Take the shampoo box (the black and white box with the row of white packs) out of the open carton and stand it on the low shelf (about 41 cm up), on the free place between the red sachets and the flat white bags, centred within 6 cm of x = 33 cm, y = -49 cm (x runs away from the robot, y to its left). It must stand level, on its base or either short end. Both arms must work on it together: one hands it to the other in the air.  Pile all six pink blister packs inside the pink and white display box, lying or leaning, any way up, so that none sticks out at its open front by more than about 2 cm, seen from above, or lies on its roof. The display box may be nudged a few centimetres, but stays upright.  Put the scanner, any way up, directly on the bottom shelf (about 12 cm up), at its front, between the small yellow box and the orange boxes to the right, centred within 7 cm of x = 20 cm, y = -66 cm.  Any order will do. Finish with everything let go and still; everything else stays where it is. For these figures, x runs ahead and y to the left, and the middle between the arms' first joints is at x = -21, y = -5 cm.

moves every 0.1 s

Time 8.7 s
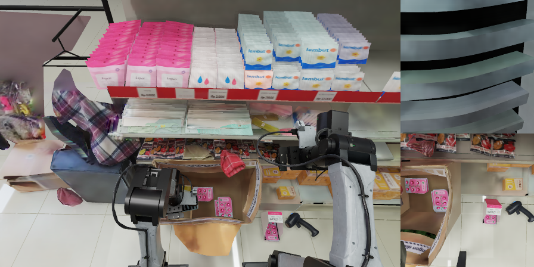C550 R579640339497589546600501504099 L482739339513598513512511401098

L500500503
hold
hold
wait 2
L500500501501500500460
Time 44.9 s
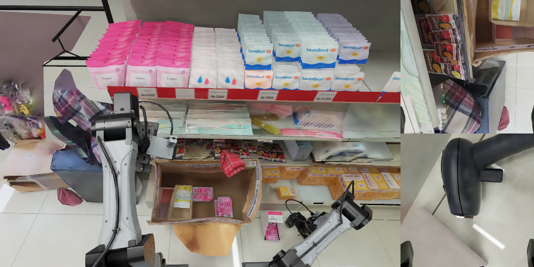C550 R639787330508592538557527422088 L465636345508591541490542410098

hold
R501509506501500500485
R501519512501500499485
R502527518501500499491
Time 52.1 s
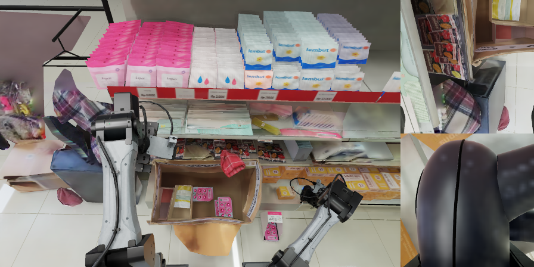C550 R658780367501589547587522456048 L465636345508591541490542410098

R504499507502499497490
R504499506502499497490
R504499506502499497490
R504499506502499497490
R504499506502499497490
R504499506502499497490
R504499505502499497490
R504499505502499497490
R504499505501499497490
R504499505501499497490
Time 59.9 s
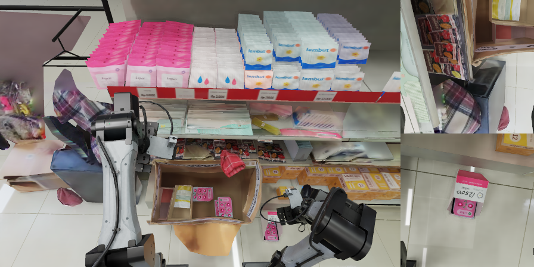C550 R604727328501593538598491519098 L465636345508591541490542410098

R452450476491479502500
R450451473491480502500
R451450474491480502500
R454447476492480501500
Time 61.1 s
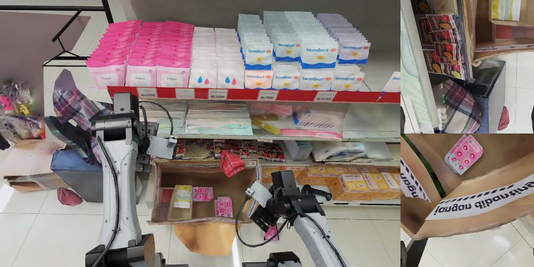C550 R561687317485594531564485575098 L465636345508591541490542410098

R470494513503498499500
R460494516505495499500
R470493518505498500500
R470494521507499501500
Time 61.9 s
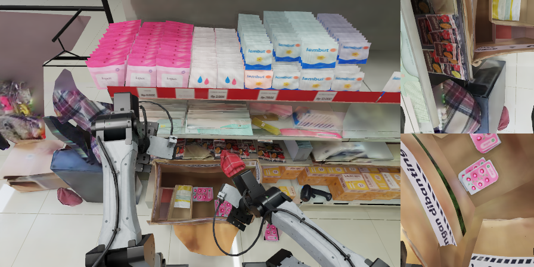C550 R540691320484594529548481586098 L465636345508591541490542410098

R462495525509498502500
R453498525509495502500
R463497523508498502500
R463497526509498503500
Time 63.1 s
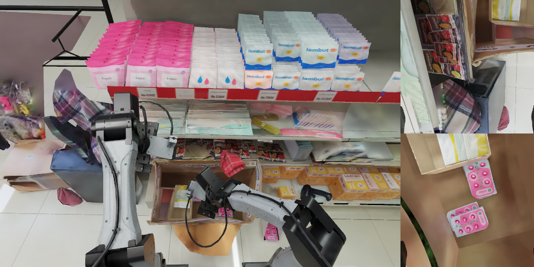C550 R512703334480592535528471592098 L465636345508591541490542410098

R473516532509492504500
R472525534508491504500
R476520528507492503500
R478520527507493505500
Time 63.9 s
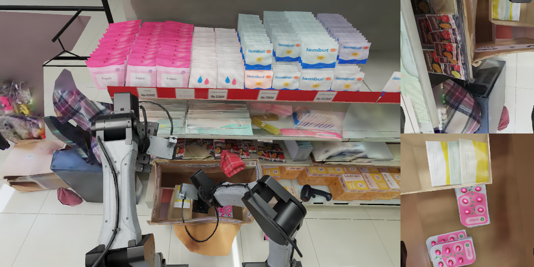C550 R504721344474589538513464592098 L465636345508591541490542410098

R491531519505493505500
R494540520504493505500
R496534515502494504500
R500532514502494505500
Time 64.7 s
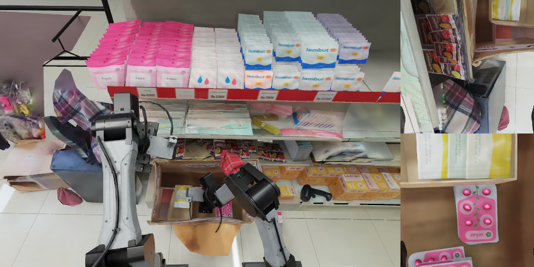C550 R509743351467588535505464593098 L465636345508591541490542410098

R514525506499492508500
R522530505497491508500
R519527501497493506500
R510530503498493506500
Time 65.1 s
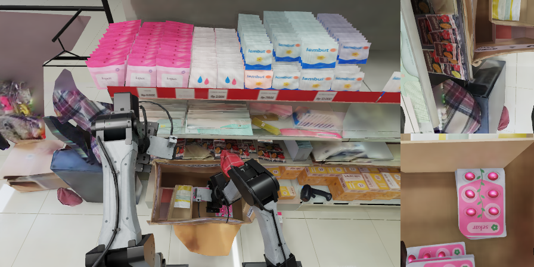C550 R517751353463587531503468595098 L465636345508591541490542410098

R501533509500494506500
R498538513500495505500
R499530514500497504500
R499520519501498504500
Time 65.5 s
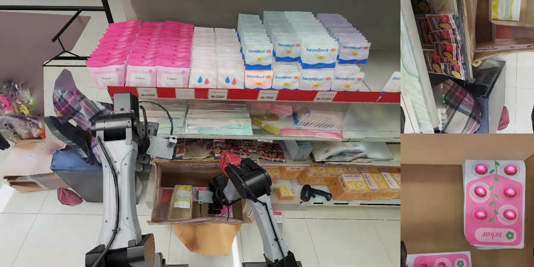C550 R518761355460587528499469595098 L465636345508591541490542410098

R497514521502498504500
R497515520501498504500
R499516513499499503500
R501517507498499502500
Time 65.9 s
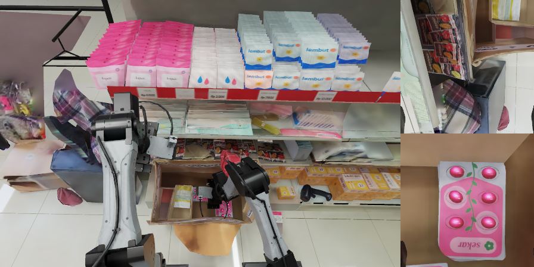C550 R517763362458586531499466594098 L465636345508591541490542410098

R501516504497499502500
R501514501497499502500
R501513501497500502500
R502512502497500502500
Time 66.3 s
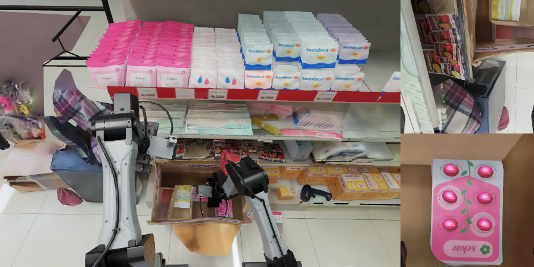C550 R517765364458586531498466594098 L465636345508591541490542410098

R501513504497500502500
R502513503497500502500
R502513500497500502500
R502512497497500502500
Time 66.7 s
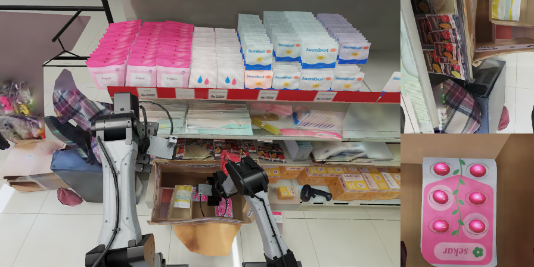C550 R517765366458585531499466594098 L465636345508591541490542410098

R501511496497500502500
R501510496497500502500
R501510497497500502500
R501510497497500502500
R501510497497500502500
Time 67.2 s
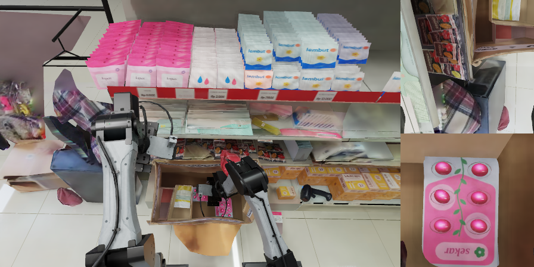C550 R517766366458586530499466594098 L465636345508591541490542410098

R501510497497500502500
R501510497497500502500
R501510497497500502500
R501510497497500502500
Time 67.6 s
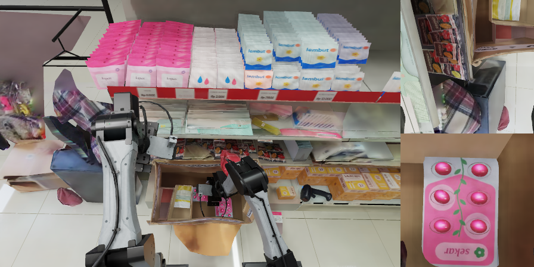C550 R517766366458586530499466594098 L465636345508591541490542410098

R501510496497500502500
R501510497498500502500
R501510497498500502500
R501510497498500502500
R501510497498500502500
R501510497498500502500
R501508498
R500502500
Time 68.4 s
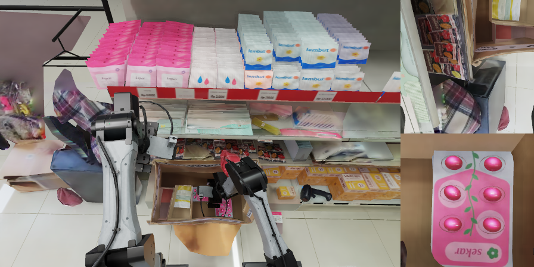C550 R518769364458586528499469595098 L465636345508591541490542410098

R498498503
R498497504
R498498503
R499498502
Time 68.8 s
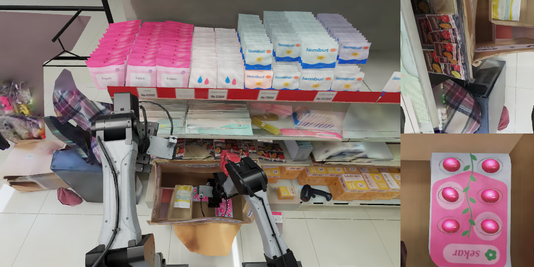C550 R517768365457586528499468595098 L465636345508591541490542410098

R499499501
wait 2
R498502501
R497504501500501501500
R496506501
R497507501
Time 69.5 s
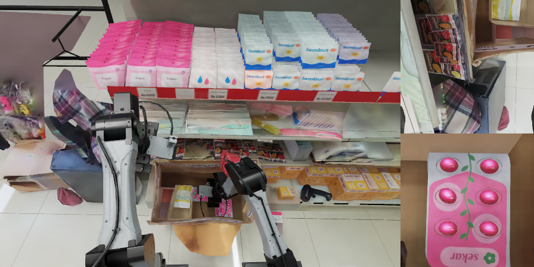C550 R517770366457585529499468595098 L465636345508591541490542410098

R497508501
R497507502
R497507502
R498507502
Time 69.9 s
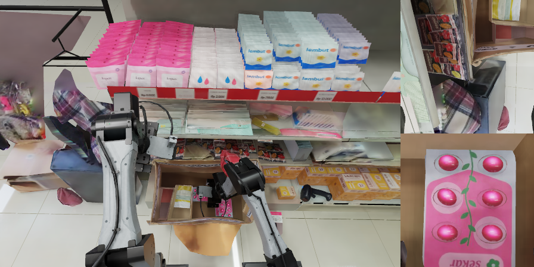C550 R517772366456585529499468595098 L465636345508591541490542410098

R498507502
R499507502
R499508502
R500507502
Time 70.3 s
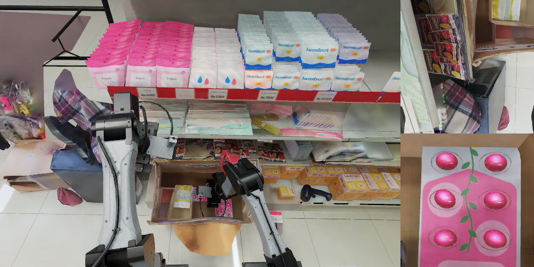C550 R516774367456585529499468595098 L465636345508591541490542410098

R500508502
R500508502
R500507503
R500505502
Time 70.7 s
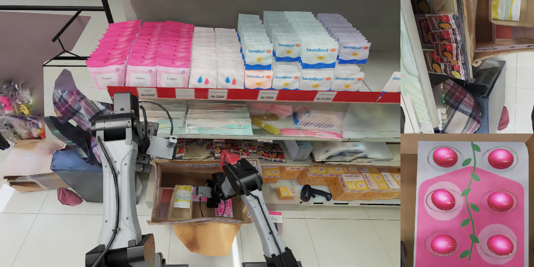C550 R516777368456585529499468595098 L465636345508591541490542410098

R501502501
hold
hold
hold
R500501499499501500460
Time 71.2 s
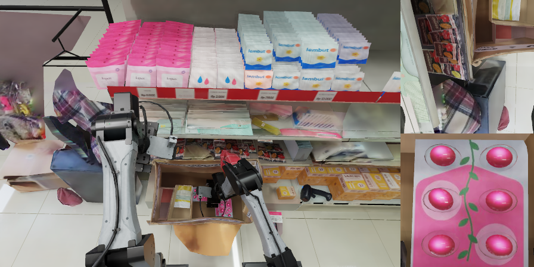C550 R516777368456585529499468595089 L465636345508591541490542410098

R500501499499501500460
R500501500499501500460
R500501500500501500460
R500501500500501500460
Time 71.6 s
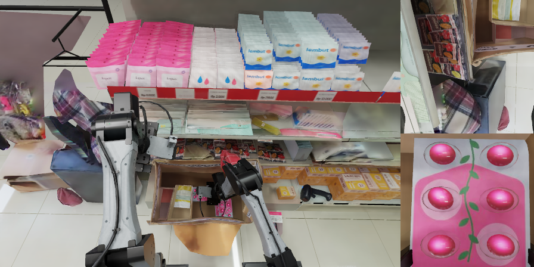C550 R516777368456585529499468595074 L465636345508591541490542410098

R500501500500501500460
hold
R501500500
R501500500
hold
R501494497
R502488495
R505479492
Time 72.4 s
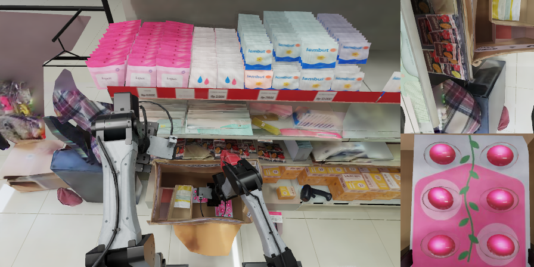C550 R517778365457586527499469595074 L465636345508591541490542410098

R506469495
R503456489
R500448482504501501490
R496439474504500501490
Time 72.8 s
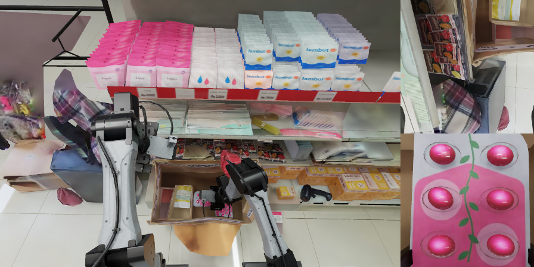C550 R521768357457587525500472596074 L465636345508591541490542410098

R494433474504501501490
R476431482505504498490
R462432490506509496490
R464431493503513495490
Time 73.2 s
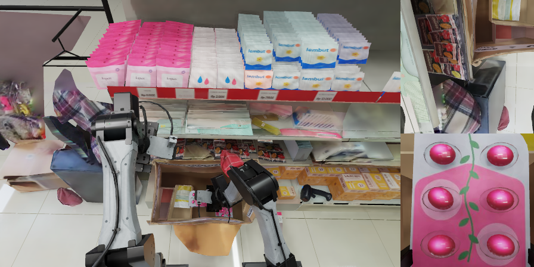C550 R512748350458585530501467594074 L465636345508591541490542410098

R479431490498518495490
R500430485493521495490
R512430480491523496490
R517433471489521497490
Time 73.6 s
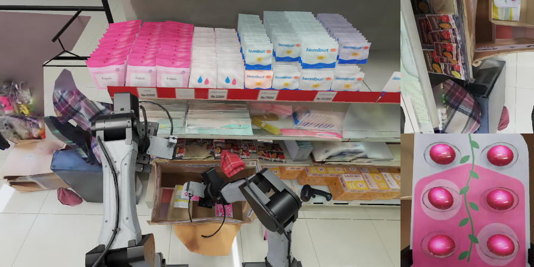C550 R508725347463586535517470594074 L465636345508591541490542410098

R518435463489519498490
R526441458488518498490
R534444455489517498490
R545451455489516498490
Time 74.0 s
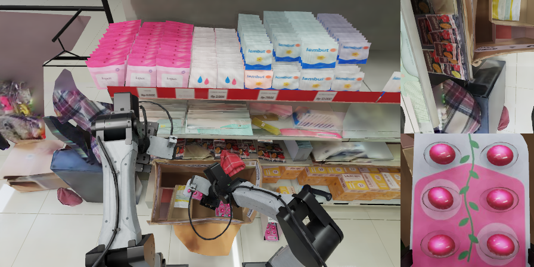C550 R513703338466588534533477592074 L465636345508591541490542410098

R554457455489514498490
R556470459490512497490
R554480464490510497490
R547487466491507498490
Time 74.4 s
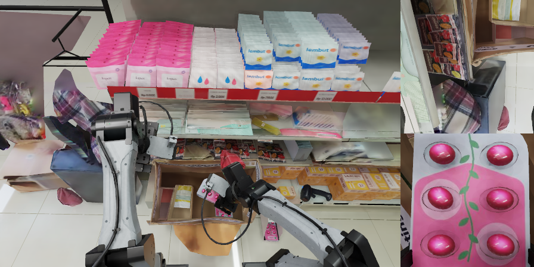C550 R528691330469589533545483588074 L465636345508591541490542410098

R534493472492504499490
R533492473494503499490
R534491473494502500490
R540489471495503500490
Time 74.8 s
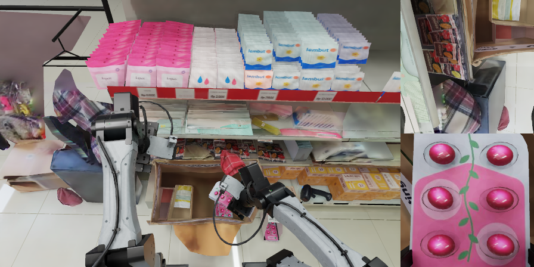C550 R539687325471591531553488584074 L465636345508591541490542410098

R531491475496501500490
R530494474496501500490
R532496473495502500490
R539494472496504501490
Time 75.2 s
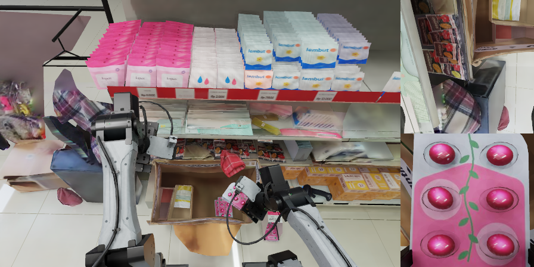C550 R551684321473591531561491579074 L465636345508591541490542410098

R528494475497501501490
R526495475497500501490
R528495476496500501490
R535493477497503502490
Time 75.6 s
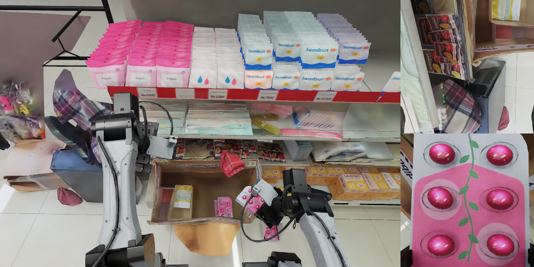C550 R563683316475592530569495572074 L465636345508591541490542410098

R525491481499500501490
R522491482500499502490
R524493483501500502490
R533495482500503502490
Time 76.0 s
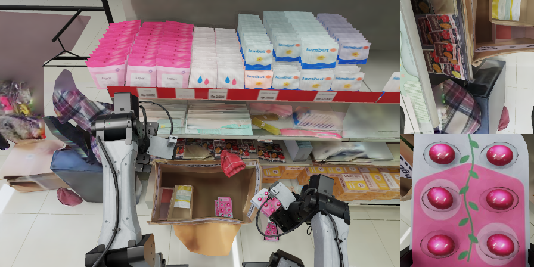C550 R576682312477592533577496564074 L465636345508591541490542410098

R522495485501500501490
R519502488500498502490
R520508489500499502490
R527513488500503502490
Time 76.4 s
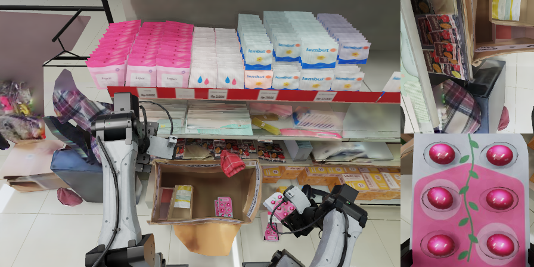C550 R586684309478592533582499558074 L465636345508591541490542410098

R518511491
R513519495501500501490
R510527497500500501490
R513535497500502502490
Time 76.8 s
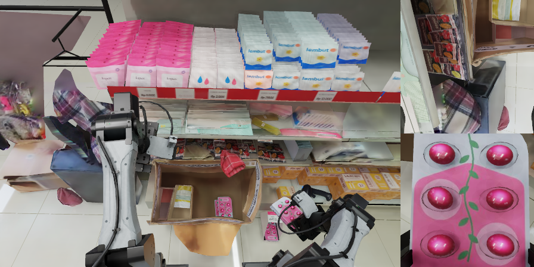C550 R593692308477592531585503553074 L465636345508591541490542410098

R511527498500502501490
R511527500501502500490
R512530502501503499490
R512538500500504500490
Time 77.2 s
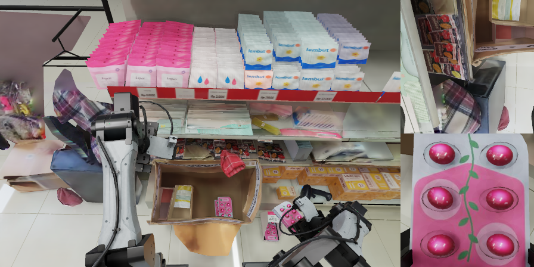C550 R597703308477592531587506548074 L465636345508591541490542410098

R509530500500503500490
R510529501501504499490
R512531501501505498490
R510539498499507500490
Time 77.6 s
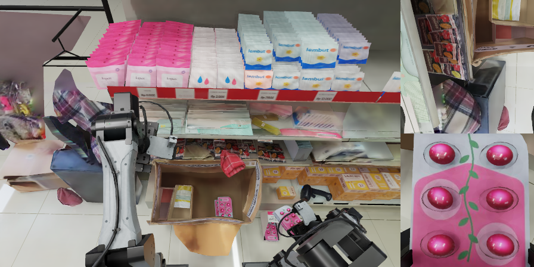C550 R601715307477592531589507544074 L465636345508591541490542410098

R508530498499505500490
R510530498500505498490
R511533497500506497490
R509540494499507499490
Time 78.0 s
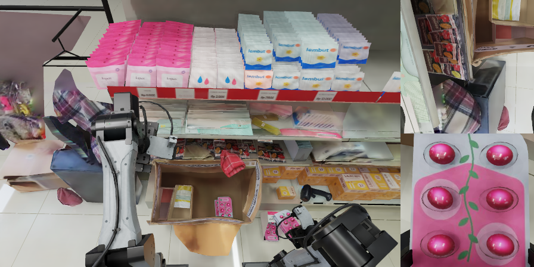C550 R603726307478592532592509538074 L465636345508591541490542410098

R507531495499506499490
R510530496500506497490
R511532496500506496490
R509540492499507498490
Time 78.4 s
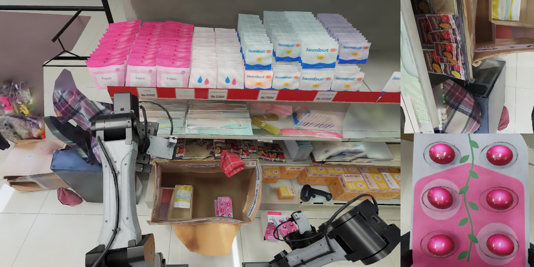C550 R605738305480592533594509532074 L465636345508591541490542410098

R506531493498506498490
R509530493499506497490
R511532494499506496490
R508540490499507497490
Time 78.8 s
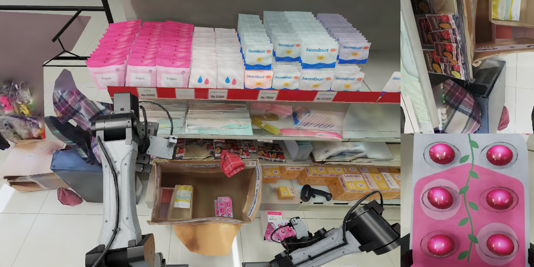C550 R606750303481592534596510525074 L465636345508591541490542410098

R507531492499506497490
R512529494499506495490
R515531495500506494490
R511539492499507496490
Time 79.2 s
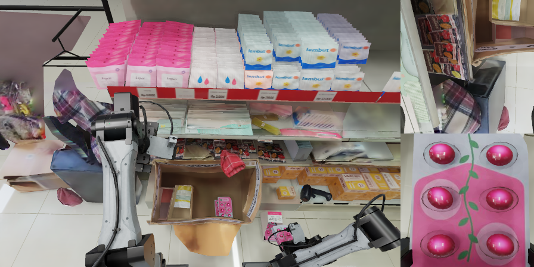C550 R608762301485593535598509519074 L465636345508591541490542410098

R506531492499506497490
R507530492499506496490
R507532493500506496490
R506539491500507496490
